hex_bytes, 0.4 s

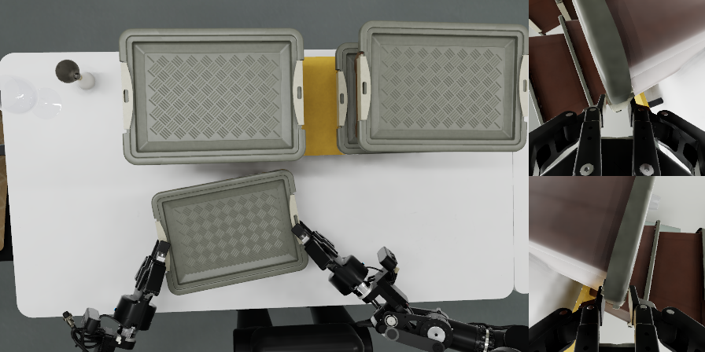R 148 906 -157, -71 16 68, -26 -96 -5, 28. L -136 906 -190, 37 19 91, -35 94 -6, 29. Camera 1033, 8 100 -5, 100 -8 0

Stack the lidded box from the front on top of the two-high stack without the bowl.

7F57EA7F080D7FE80CFFF7FE8067FC7F88037FFFFF
